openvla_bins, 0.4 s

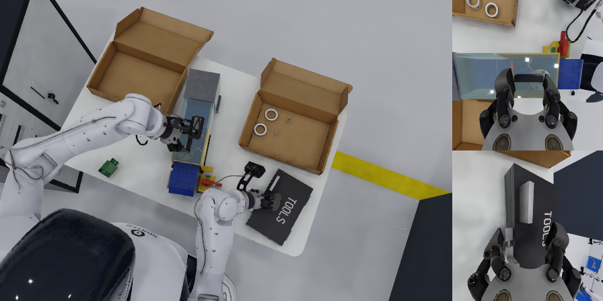R 147 160 1269, 71 -3 70, 68 24 -69, 87. L -122 -26 1202, 56 31 77, -18 95 -25, 59. Camera 1321, 1 -25 -97

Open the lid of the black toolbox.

136 121 101 144 111 115 179 128 126 114 128 128 128 102
